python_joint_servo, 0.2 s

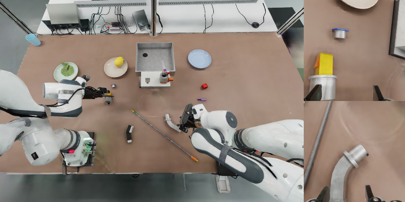R joints 11 -39 86 -165 109 156 -64, 111 -159 105, 16 41 -90, 90 -43 -4, 52. L joints -57 -20 27 -169 -112 171 67, 307 351 119, 30 -50 -81, 16 -82 56, 72. Camera -54 20 937, 35 1 -94, -1 -100 -1
right.servo_j([0.187, -0.677, 1.508, -2.885, 1.910, 2.731, -1.122])
right.gripper.move(0.052)
left.servo_j([-0.992, -0.356, 0.476, -2.956, -1.948, 2.986, 1.174])
left.gripper.move(0.072)

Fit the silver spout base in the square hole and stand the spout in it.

right.servo_j([0.141, -0.608, 1.608, -2.848, 1.774, 2.823, -0.943])
left.servo_j([-0.950, -0.300, 0.426, -2.972, -2.101, 2.982, 1.304])
